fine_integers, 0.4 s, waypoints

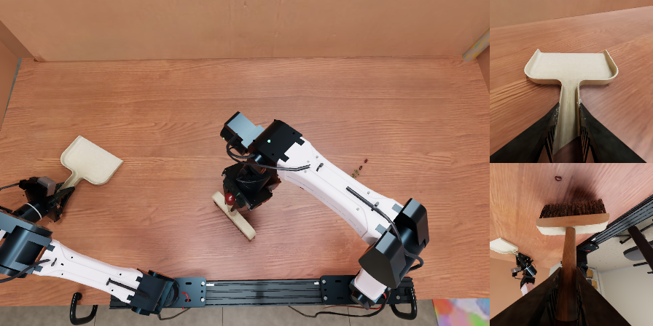R 189 76 203, -32 42 -85, -80 -60 0, 20. L 290 569 14, 75 -45 -48, -51 -86 0, 26. Camera 20 52 897, 36 -1 -93, -1 -100 0
18891,7603,20260,-25037,12628,7203,2012,29004,56917,1403,24067,-6530,14213,2583

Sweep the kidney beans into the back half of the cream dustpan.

19294,7991,19304,-24984,12733,7120,0,28996,56900,1359,24023,-6459,14222,0
